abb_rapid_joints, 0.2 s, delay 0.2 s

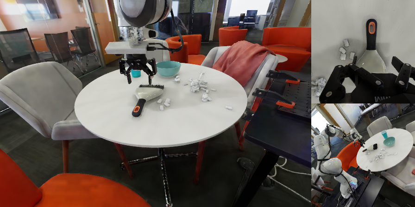R joints 36 44 -12 -99 12 141 78, 601 279 108, -1 -1 -100, 88 48 -2, 87. Camera 175 616 347, 60 -59 -54, -73 -68 -6
MoveAbsJ [36.0,44.2,-11.9,-98.6,11.7,141.0,78.0], vmax, fine, tool0;
g_MoveTo 87.4;

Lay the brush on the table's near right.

MoveAbsJ [35.5,47.5,-11.1,-97.5,12.5,144.2,78.0], vmax, fine, tool0;
g_MoveTo 87.2;
